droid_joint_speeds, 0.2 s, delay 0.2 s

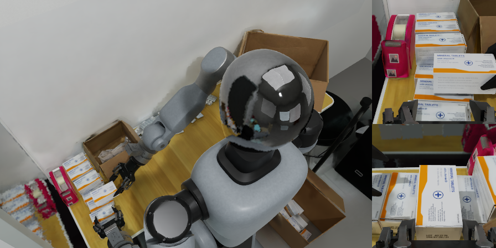R joints -162 -89 84 87 85 -6 0, 361 274 76, 2 75 -66, 100 -3 0, 52. L joints 136 -71 -52 -132 -29 11 1, 285 340 95, 85 -1 -53, -1 -100 0, 63. Camera -220 318 1216, 48 -33 -81, -57 -82 0

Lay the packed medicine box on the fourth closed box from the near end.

[-0.02, -0.06, 0.02, -0.06, 0.02, -0.02, 0.00, 0.54, 0.01, 0.02, 0.01, 0.00, -0.01, -0.01, -0.01, 0.37]
